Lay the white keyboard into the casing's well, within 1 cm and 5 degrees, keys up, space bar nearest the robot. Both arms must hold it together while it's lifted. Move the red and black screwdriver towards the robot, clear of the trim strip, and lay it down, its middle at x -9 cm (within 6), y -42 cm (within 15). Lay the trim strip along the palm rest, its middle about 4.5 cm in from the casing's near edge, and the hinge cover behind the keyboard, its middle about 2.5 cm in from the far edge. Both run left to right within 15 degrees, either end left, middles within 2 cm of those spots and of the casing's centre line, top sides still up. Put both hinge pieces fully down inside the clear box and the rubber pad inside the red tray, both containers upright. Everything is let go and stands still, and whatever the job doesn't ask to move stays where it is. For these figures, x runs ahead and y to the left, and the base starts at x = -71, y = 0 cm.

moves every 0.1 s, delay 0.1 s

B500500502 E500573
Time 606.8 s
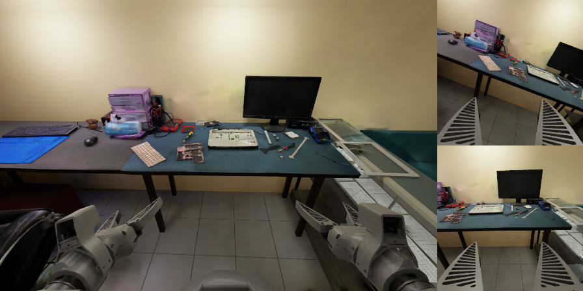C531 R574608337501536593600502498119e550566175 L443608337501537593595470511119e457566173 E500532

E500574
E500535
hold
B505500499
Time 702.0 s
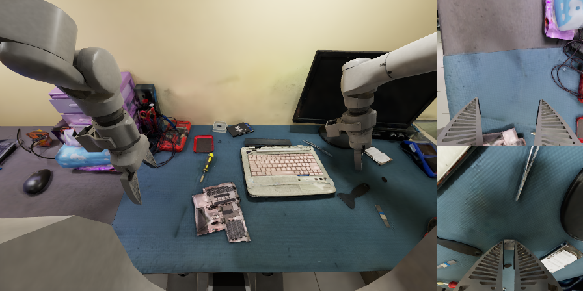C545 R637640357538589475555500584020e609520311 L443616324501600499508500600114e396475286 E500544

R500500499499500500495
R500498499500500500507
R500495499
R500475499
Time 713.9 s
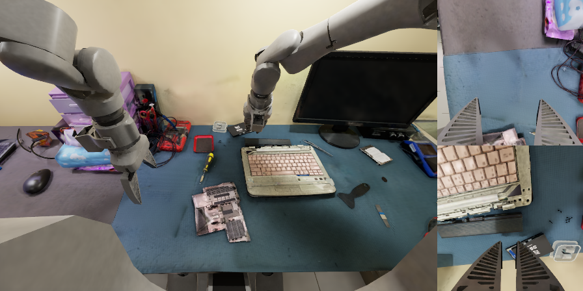C545 R540628398506594533401501516028e592509320 L443616324501600499508500600114e396475286 E500544

R535498486497499501500
R535498486
R534497487498500500500
R533496487498500501500
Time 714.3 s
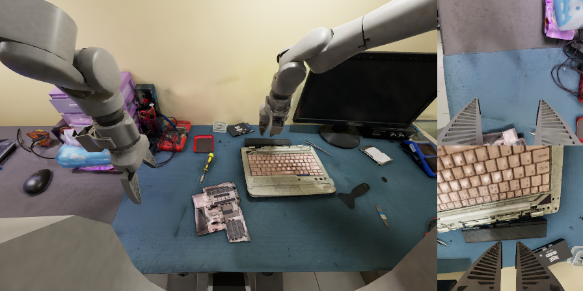C545 R552628392505595530401501515028e602508315 L443616324501600499508500600114e396475286 E500544

R533496487498499501500
R533497486498499501500
R533497486498500500500
R534497486498500500500e521504480
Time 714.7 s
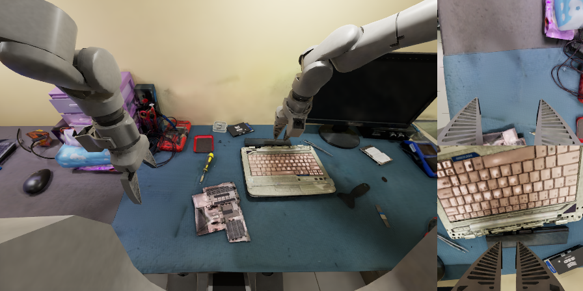C545 R567628385505597525401501515028e611507307 L443616324501600499508500600114e396475286 E500544

R533496487498499501500e521506479
R534498485497500501500
R534498486497500501500
R534497487
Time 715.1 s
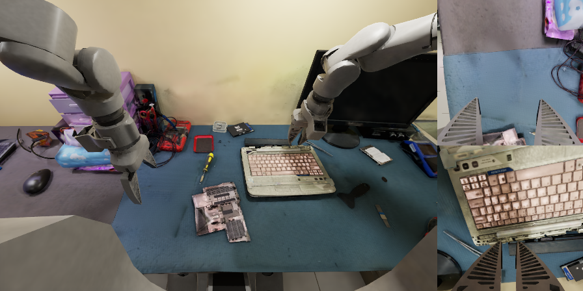C545 R578628380504598522401501514028e618508301 L443616324501600499508500600114e396475286 E500544

R534497487498500500500
R533497486498500501495
R535497487498499500495
R534497486498500500500
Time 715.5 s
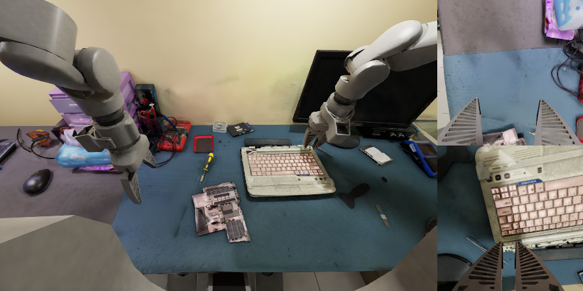C545 R593628373503598518401501513022e623509293 L443616324501600499508500600114e396475286 E500544

R533497487498500501500e510510483
R534498487498500501500e509511483
R534500484497500501500
R534500483497500500500
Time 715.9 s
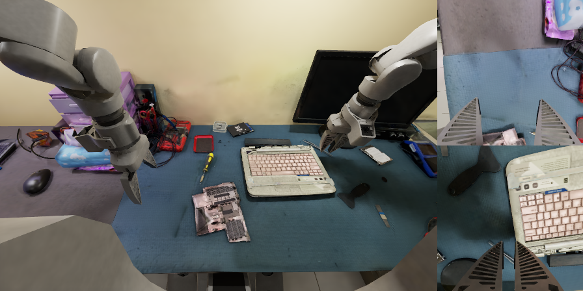C545 R606628367502599514401501512022e627512286 L443616324501600499508500600114e396475286 E500544

R535498485497500500500
R534499486
R535499485497500501500
R533499484497500501500
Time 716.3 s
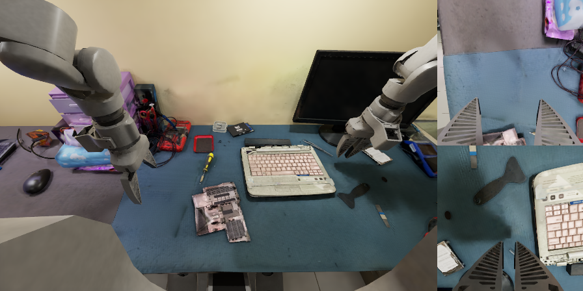C545 R619628360501599510401500512022e629513282 L443616324501600499508500600114e396475286 E500544

R535498485497500500500
R533498485
R534498485498500500500
R532498485497500501500e500494499
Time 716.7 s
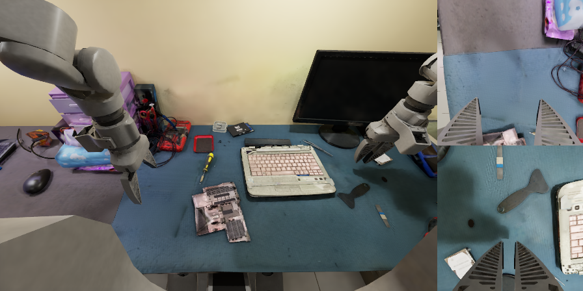C545 R633628354501600506401501511022e630514280 L443616324501600499508500600114e396475286 E500544

R533499485497500501500e499491502
R522495496
R518496497500499499500
R520499493499499500500
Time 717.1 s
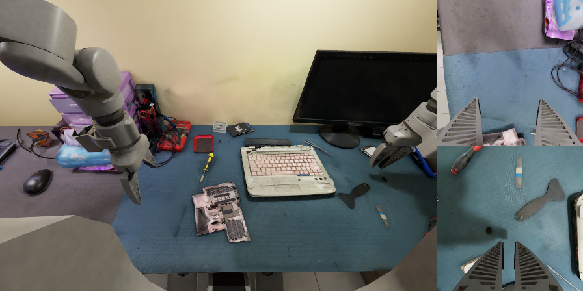C545 R643628350501600503401500511022e630513280 L443616324501600499508500600114e396475286 E500544

R521500491498500500500
R513500494
R510503494
R511504494
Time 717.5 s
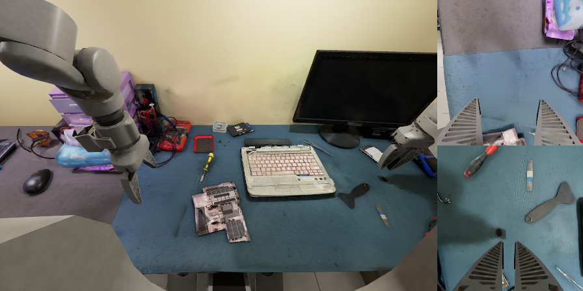C545 R648628347500600502401500511022e630513280 L443616324501600499508500600114e396475286 E500544

R511505495499500500500e499497503
R509504497e499497504
R508501501
R507501501
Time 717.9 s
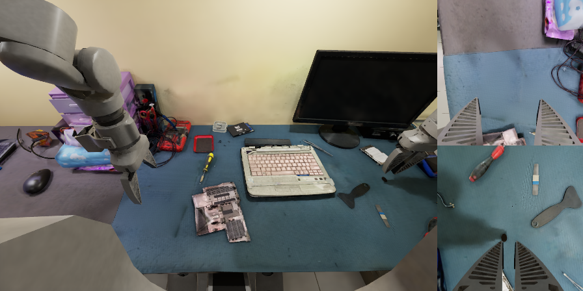C545 R651630344500600500401500511022e630512280 L443616324501600499508500600114e396475286 E500544

R507502501
R507502500499499500500
R507503499
R506502499
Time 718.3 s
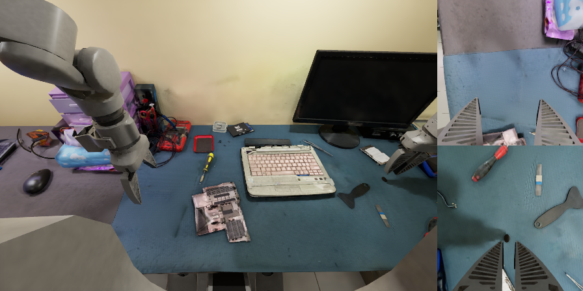C545 R653630344499600500401499511022e629513281 L443616324501600499508500600114e396475286 E500544

R503501500
R502500502
R502500502
R502500502
R502500502
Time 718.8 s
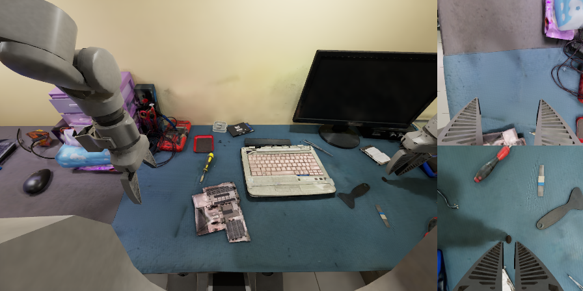C545 R654631344499600499401500511022e629513281 L443616324501600499508500600114e396475286 E500544

hold
hold
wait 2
R500507500
R500514499500499499500
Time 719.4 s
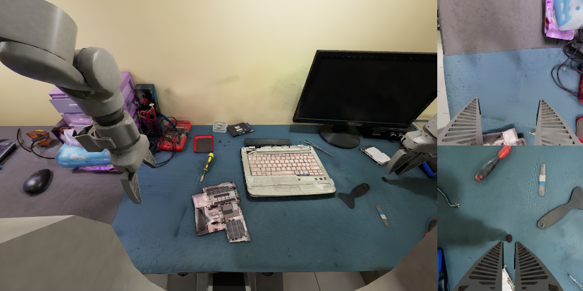C545 R654632344500600500401500510022e629513282 L443616324501600499508500600114e396475286 E500544

R499521499
R495525501501499501500
R497520500
R497512500
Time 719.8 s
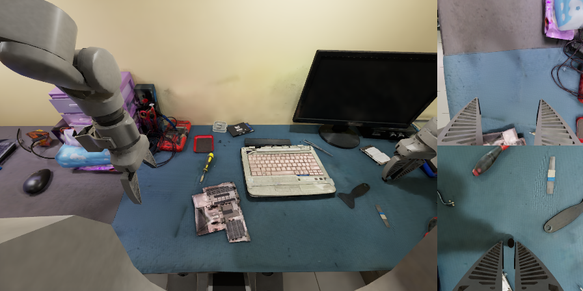C545 R655640344501600500400501508022e629516282 L443616324501600499508500600114e396475286 E500544

R496506501
R496503502
R497501502500500501495
R497501502500500501495
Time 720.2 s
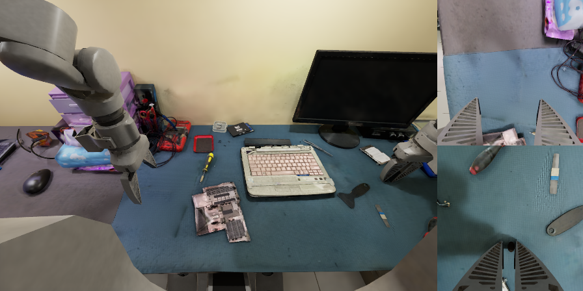C545 R655641343501600500400501508021e629517282 L443616324501600499508500600114e396475286 E500544

R498501502500500500494e500506499
R499500502501500500494e501505497
R499503493499501501494
R500500498499501500495
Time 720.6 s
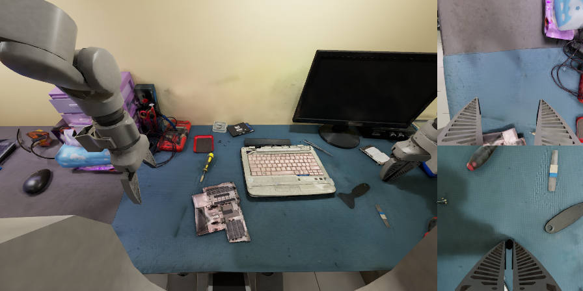C545 R654641345501600501400500508012e629518282 L443616324501600499508500600114e396475286 E500544

R498500499500500500495
R498500500500500500495
R498500500500500501495
R498497500500500501507
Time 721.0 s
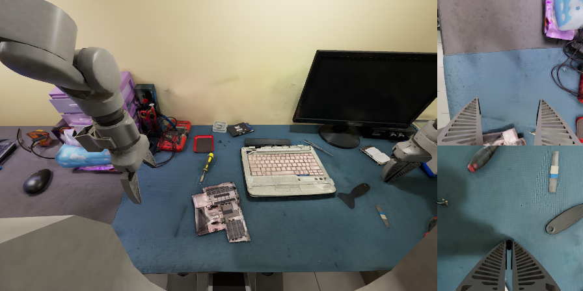C545 R654641344500600500400500509009e629517282 L443616324501600499508500600114e396475286 E500544

R499494500
R499473501
R500455502
R498465506
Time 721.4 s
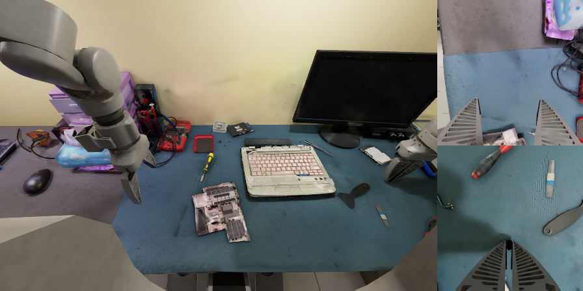C545 R655634342500600499400501508010e629516281 L443616324501600499508500600114e396475286 E500544

R498484507
R499496503
R500498502
R500498502
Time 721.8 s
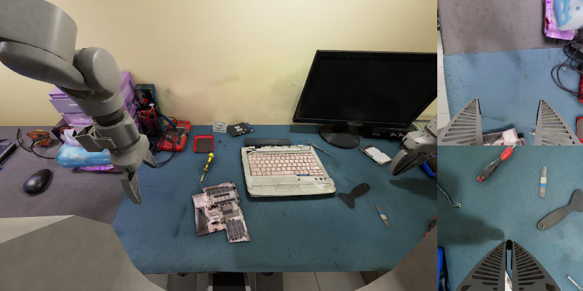C545 R654630344500600500400500508010e630513280 L443616324501600499508500600114e396475286 E500544

R500498502
R500498502
hold
hold
R493497503
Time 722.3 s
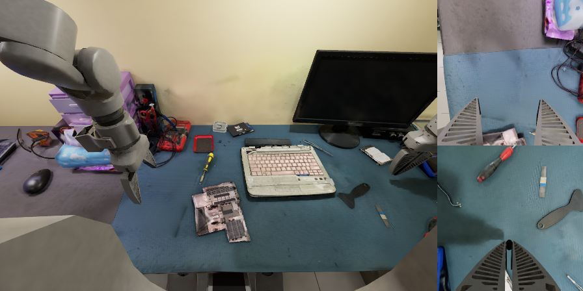C545 R654630344500600500400500508010e630513280 L443616324501600499508500600114e396475286 E500544

R486494504
R473494507
R466495509502500500500
R462498510
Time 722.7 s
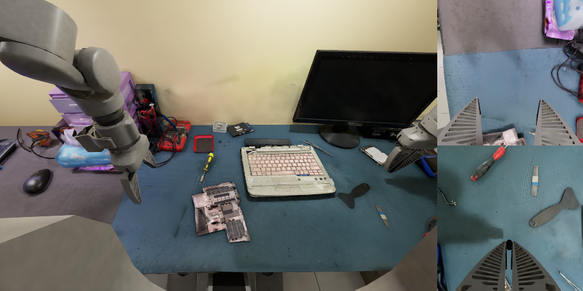C545 R646628346502600501400501508010e630512280 L443616324501600499508500600114e396475286 E500544

R461499510e500493500
R463500510501499501500
R464498514503499500500
R463499514
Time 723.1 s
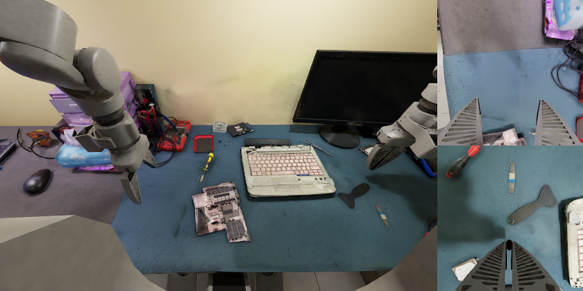C545 R632628349501600502400501508010e629511280 L443616324501600499508500600114e396475286 E500544

R463500513
R464500512502500500500
R464501511
R463501511502499500500
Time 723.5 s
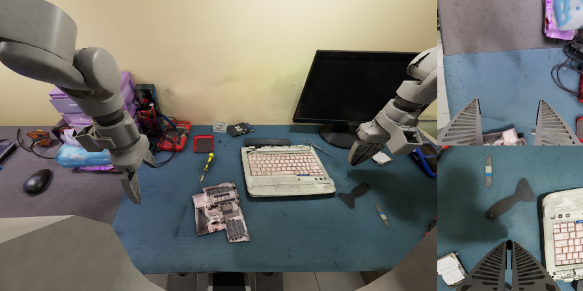C545 R617627354500600504400500508010e628509282 L443616324501600499508500600114e396475286 E500544

R464501511
R462501510502500500500
R463501510e496501510
R462501510e495502512
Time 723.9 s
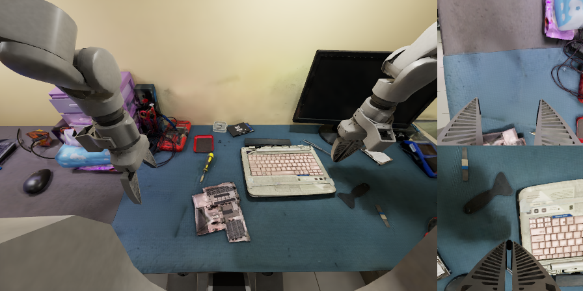C545 R605627358501600507400500508010e627507286 L443616324501600499508500600114e396475286 E500544

R464504507501500500500
R464504507
R462502508
R463502509501500500500
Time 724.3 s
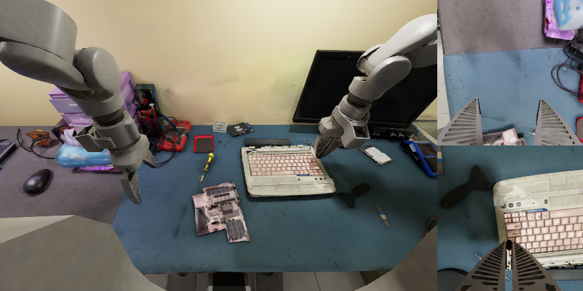C545 R589627362501600509400500507010e624507292 L443616324501600499508500600114e396475286 E500544

R464503508
R463503507501500500500
R463503508
R463503507501500500500
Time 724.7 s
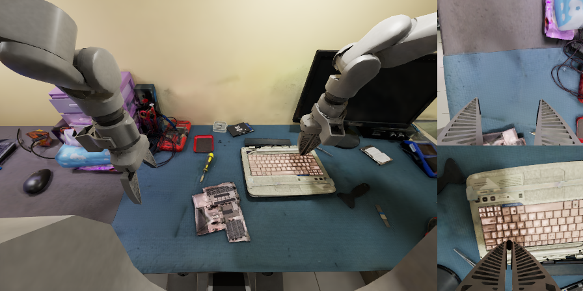C545 R575627366501599511400500507010e619506299 L443616324501600499508500600114e396475286 E500544

R464503508e486506518
R463503507501500499500e485507518
R465506505
R464505505500500500500
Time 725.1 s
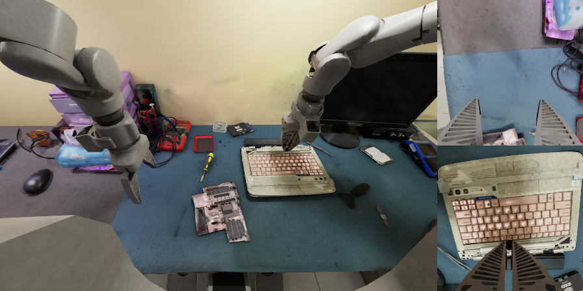C545 R562626370501599513400500507010e614506305 L443616324501600499508500600114e396475286 E500544

R464503507
R464503507501500500500
R464503508
R464503507501501499500
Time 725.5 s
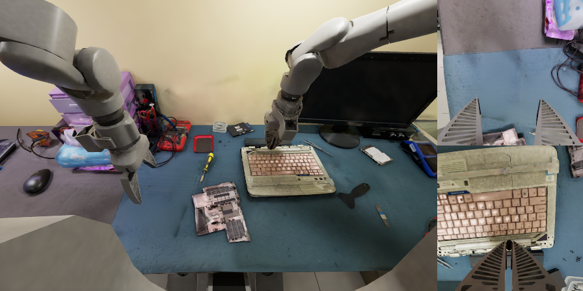C545 R546627374501599514400500506010e605507313 L443616324501600499508500600114e396475286 E500544

R464503508e478511516
R464503507501500500500e478513515
R466506505
R464505505500501500500
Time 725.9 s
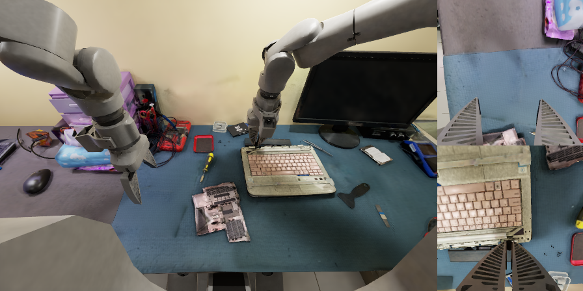C545 R534626377501599516400500506010e597510318 L443616324501600499508500600114e396475286 E500544

R463504507501501500500
R463504507
R464503506501500499500
R464503506
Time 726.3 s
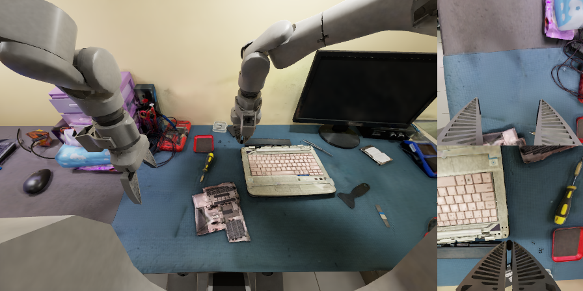C545 R519627382501598519400500506010e585513324 L443616324501600499508500600114e396475286 E500544

R463503506
R463504507501500500500
R462504504
R462504504
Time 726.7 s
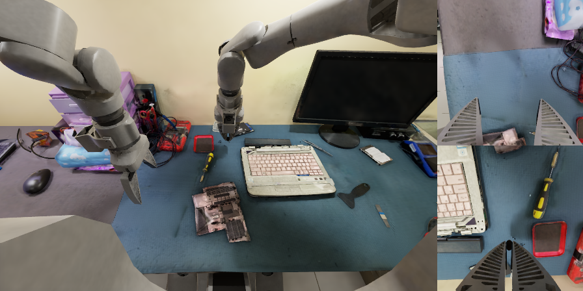C545 R504626386502598521400500505010e572516327 L443616324501600499508500600114e396475286 E500544

R462504505500500500500
R476505500
R479506498
R479507500
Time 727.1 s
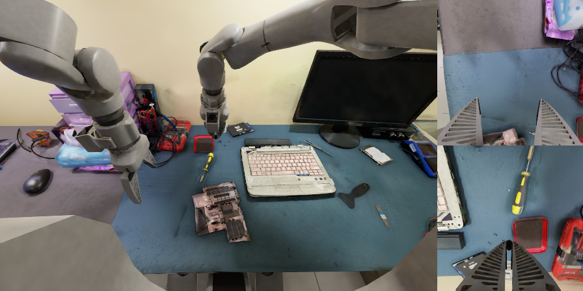C545 R494627389502598522400501506010e561520328 L443616324501600499508500600114e396475286 E500544

R476507500500500500500
R485506497
R488507497
R489508500
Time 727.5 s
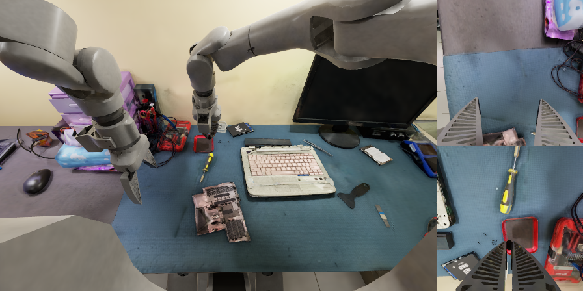C545 R488628390502597523400500506010e555523327 L443616324501600499508500600114e396475286 E500544

R489508499
R491507498e488503498
R492506498e491501498
R491503498
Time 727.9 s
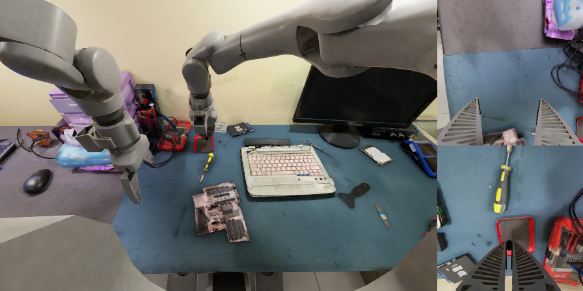C545 R485631391502597522400501506010e550526326 L443616324501600499508500600114e396475286 E500544

R492503498
R494506497
R494507497
R495505496
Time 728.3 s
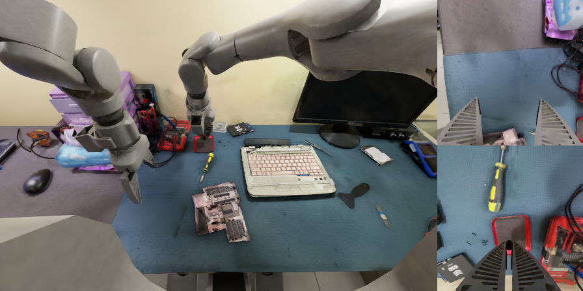C545 R483631392502597523400500506010e548527326 L443616324501600499508500600114e396475286 E500544

R497504496
R499503496
R499502496
R499502496
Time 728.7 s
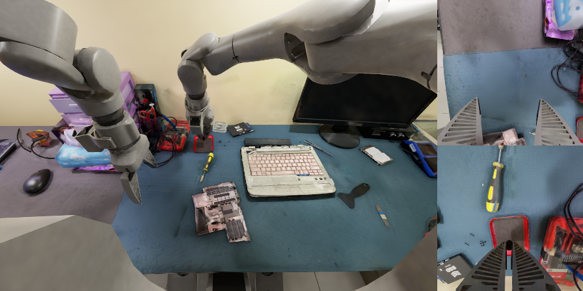C545 R482632391502597522400500505010e547527325 L443616324501600499508500600114e396475286 E500544

R500502497
R500502497
R500502498
hold
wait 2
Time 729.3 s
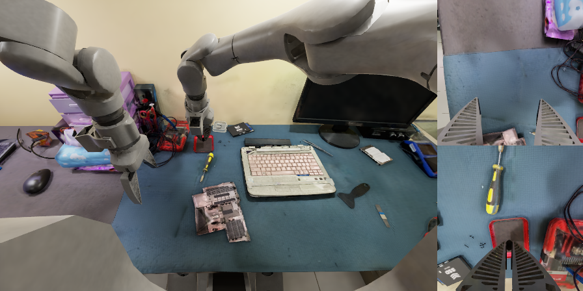C545 R482632391502598522400500506010e547528325 L443616324501600499508500600114e396475286 E500544

hold
R500505499
R500510499501500500500
R499511500
R500508501
R501506502
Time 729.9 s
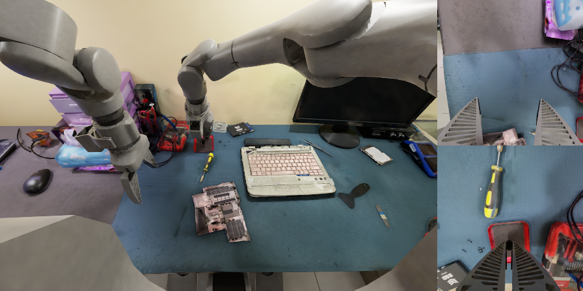C545 R482636390502598522400500506010e547529325 L443616324501600499508500600114e396475286 E500544

R500506503
R500506503
R500506503
R500506502
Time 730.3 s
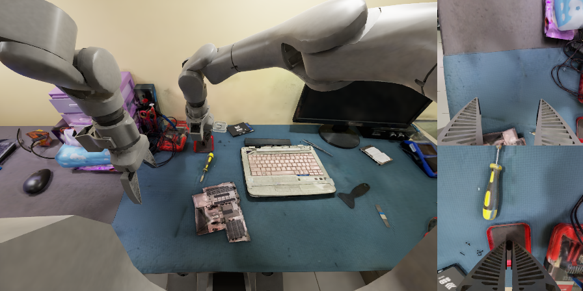C545 R482638390502598522400500506010e546530325 L443616324501600499508500600114e396475286 E500544

R500504502
R500501503501499500516
R500500504501500500516
R501500503501500500511
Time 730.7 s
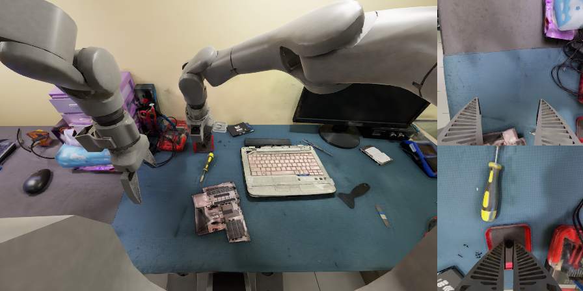C545 R482639390501598522400500506023e546531325 L443616324501600499508500600114e396475286 E500544

R501500502
R501499503
R501498504
R500498503
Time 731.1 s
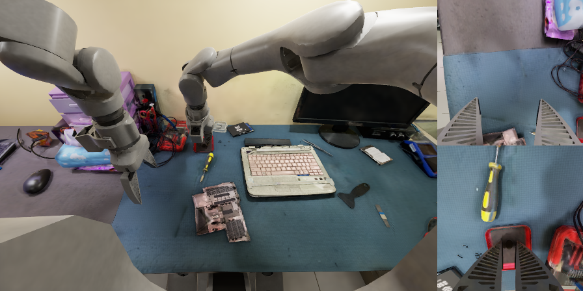C545 R482640389501598522400500505025e546531325 L443616324501600499508500600114e396475286 E500544

R500499502
hold
hold
hold
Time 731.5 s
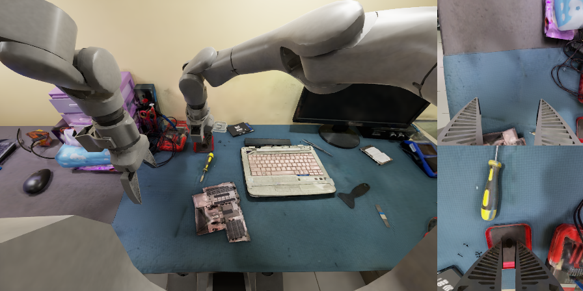C545 R482639390501597523400500506025e547530325 L443616324501600499508500600114e396475286 E500544

hold
R500496500
R500491500
R504471498500500500510
R507452495500500500510
R517455493500500500532
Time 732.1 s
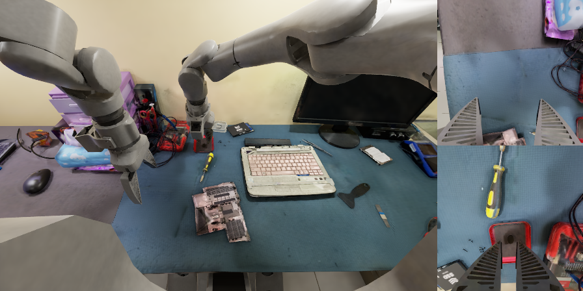C545 R483633389502597523400501505031e550526326 L443616324501600499508500600114e396475286 E500544

R525467491500501500527
R528475488500501500540
R528476488500501501528
R529477487499501501540
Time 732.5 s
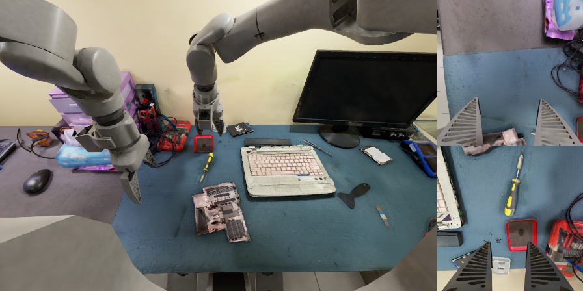C545 R492620385502597523400501504077e562513327 L443616324501600499508500600114e396475286 E500544

R529477487499501500528
R517486492500501500514
R506494497
R501500498
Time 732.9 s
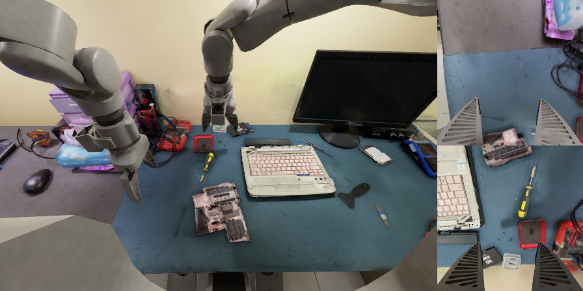C545 R500613382502597524400501505110e572505326 L443616324501600499508500600114e396475286 E500544

hold
R500500498
hold
R500501498
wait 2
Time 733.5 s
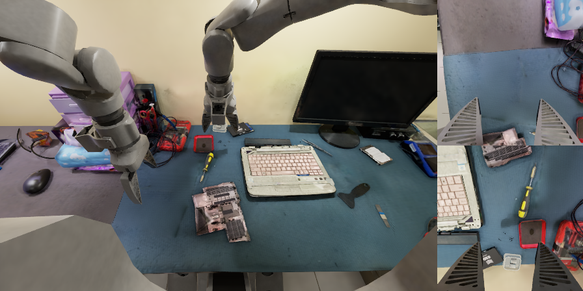C545 R500613382502597523400501505110e572505326 L443616324501600499508500600114e396475286 E500544

hold
hold
hold
hold
